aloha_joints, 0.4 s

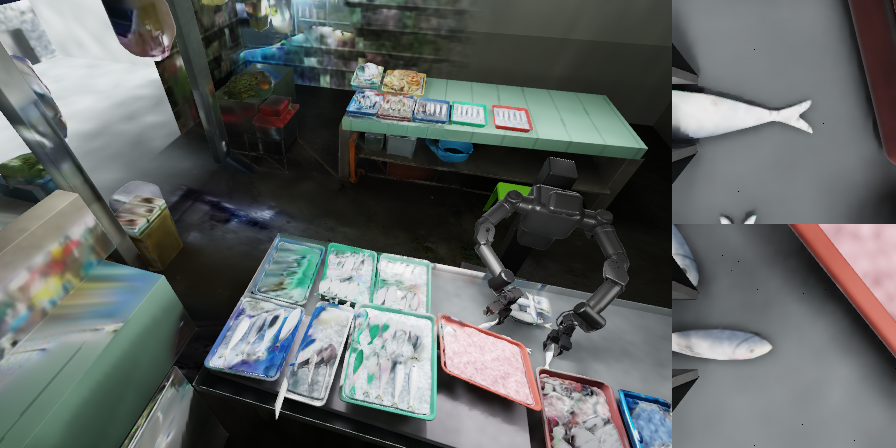R joints 99 -150 -86 -70 -161 4 -75, 575 -177 107, 14 -12 -98, -67 -75 0, 52. L joints 94 163 62 -50 131 38 26, 594 141 17, 31 -4 -95, -15 -99 -1, 46. Camera 1717 -632 1717, -66 -26 -71, -37 93 0
[1.647, 2.838, 1.085, -0.881, 2.285, 0.669, 0.458, 0.43, 1.728, -2.614, -1.509, -1.227, -2.807, 0.066, -1.310, 0.49]

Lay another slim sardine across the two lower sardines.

[1.653, 2.835, 1.085, -0.888, 2.284, 0.659, 0.459, 0.29, 1.838, -2.696, -1.478, -1.032, -2.794, 0.079, -1.183, 0.50]
